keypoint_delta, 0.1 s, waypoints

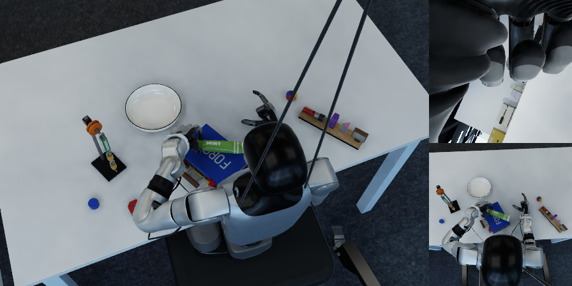R 108 1236 850, -95 -19 25, 29 -29 91, 84, tips -30 46 135, -27 149 126, -32 75 77, -47 78 73, -57 80 60. L -43 1215 712, 58 82 -7, 1 7 100, 28, tips 13 76 132, 11 117 130, 14 82 77, 29 84 75, 42 84 66. Camera 1305, 0 86 51, 100 0 0

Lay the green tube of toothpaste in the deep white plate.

R500500500 L500490500500498476501503531t500500500
